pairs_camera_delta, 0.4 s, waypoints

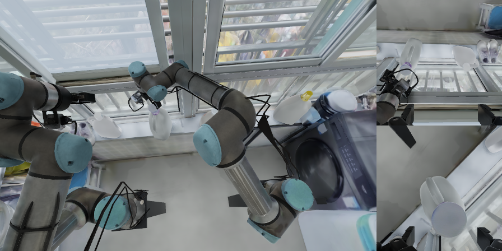R -207 -127 1083, 4 37 93, -75 -60 28, 88. L -386 -86 661, -5 -6 100, -99 10 -4, 88. Camera 1339, -1 -40 -92

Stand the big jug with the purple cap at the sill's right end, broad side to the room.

R: position x=-6 y=+27 z=+76 rotation rx=-0.1 ry=+0.2 rz=+1.6
